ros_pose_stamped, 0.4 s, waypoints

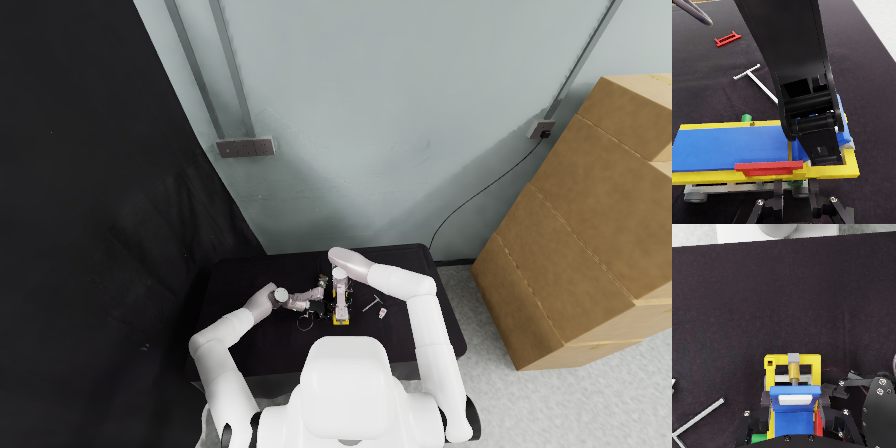R 421 -14 114, -26 2 -97, 4 100 1, 45. L 446 33 57, -2 -82 -57, -100 5 -3, 24. Camera -58 14 1181, 67 -3 -74, -7 -100 -3
right_pose: {position: {x: 0.4209, y: -0.0138, z: 0.1140}, orientation: {x: -0.020, y: -0.991, z: -0.006, w: 0.130}}
right_gripper: {position: 0.0451}
left_pose: {position: {x: 0.4459, y: 0.0327, z: 0.0570}, orientation: {x: 0.608, y: -0.645, z: 0.328, w: 0.328}}
left_gripper: {position: 0.0241}

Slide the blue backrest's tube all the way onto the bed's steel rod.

right_pose: {position: {x: 0.4184, y: -0.0113, z: 0.1131}, orientation: {x: -0.018, y: -0.994, z: -0.006, w: 0.106}}
right_gripper: {position: 0.0328}
left_pose: {position: {x: 0.4463, y: 0.0329, z: 0.0571}, orientation: {x: 0.608, y: -0.644, z: 0.328, w: 0.327}}
left_gripper: {position: 0.0236}
